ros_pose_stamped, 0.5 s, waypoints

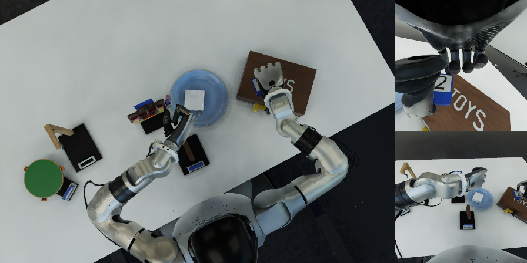R 306 -279 136, 0 -1 -100, -98 19 0, 53, tips -12 -52 139, -9 -121 136, 5 -76 88, 19 -80 86, 30 -85 75. L 330 -17 219, 87 10 -48, 5 -99 -11, 21, tips -1 79 134, -4 113 133, 7 79 84, 22 81 85, 36 82 77. Camera 183 -22 1339, 6 -3 -100, -40 -92 0
right_pose: {position: {x: 0.3060, y: -0.2792, z: 0.1359}, orientation: {x: 0.637, y: -0.771, z: 0.002, w: 0.002}}
right_gripper: {position: 0.0531}
right_thumb: {thumb_x: -0.0124, thumb_y: -0.0519, thumb_z: 0.1393}
right_index: {index_x: -0.0091, index_y: -0.1211, index_z: 0.1356}
right_middle: {middle_x: 0.0051, middle_y: -0.0760, middle_z: 0.0875}
right_ring: {ring_x: 0.0192, ring_y: -0.0796, ring_z: 0.0856}
right_little: {little_x: 0.0303, little_y: -0.0848, little_z: 0.0752}
left_pose: {position: {x: 0.3297, y: -0.0166, z: 0.2193}, orientation: {x: -0.861, y: 0.007, z: -0.504, w: 0.063}}
left_gripper: {position: 0.0207}
left_thumb: {thumb_x: -0.0012, thumb_y: 0.0793, thumb_z: 0.1336}
left_index: {index_x: -0.0035, index_y: 0.1134, index_z: 0.1334}
left_middle: {middle_x: 0.0067, middle_y: 0.0787, middle_z: 0.0845}
left_ring: {ring_x: 0.0216, ring_y: 0.0810, ring_z: 0.0846}
left_little: {little_x: 0.0356, little_y: 0.0819, little_z: 0.0770}

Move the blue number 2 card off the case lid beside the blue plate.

right_pose: {position: {x: 0.3051, y: -0.2453, z: 0.1519}, orientation: {x: 0.778, y: -0.629, z: -0.001, w: -0.006}}
right_gripper: {position: 0.0096}
right_thumb: {thumb_x: -0.0126, thumb_y: -0.0515, thumb_z: 0.1393}
right_middle: {middle_x: 0.0051, middle_y: -0.0759, middle_z: 0.0877}
right_little: {little_x: 0.0303, little_y: -0.0849, little_z: 0.0751}
left_pose: {position: {x: 0.3295, y: -0.0168, z: 0.2193}, orientation: {x: -0.861, y: 0.007, z: -0.504, w: 0.062}}
left_gripper: {position: 0.0244}
left_thumb: {thumb_x: -0.0011, thumb_y: 0.0797, thumb_z: 0.1334}
left_index: {index_x: -0.0034, index_y: 0.1128, index_z: 0.1333}
left_little: {little_x: 0.0356, little_y: 0.0819, little_z: 0.0769}
